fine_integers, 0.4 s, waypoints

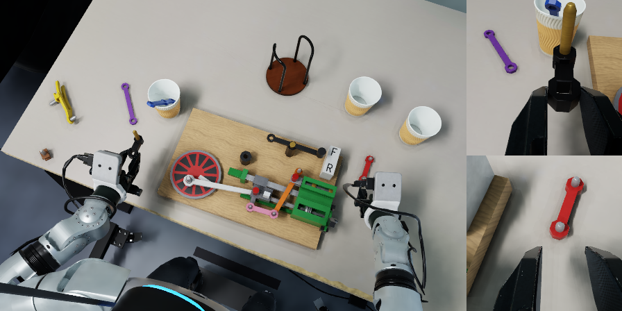R 399 -211 48, 69 28 -67, 38 -92 1, 28. L 235 262 104, 91 14 -40, 17 -99 4, 21. Camera 61 -52 944, 30 14 -94, 43 -90 0
39875,-21064,4848,-26886,-5358,-11942,2801,23524,26199,10439,-25705,-2477,-16856,2134

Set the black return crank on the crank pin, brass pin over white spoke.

39873,-21057,4842,-26878,-5383,-11963,2802,24226,19519,10012,-27548,5042,-18785,0
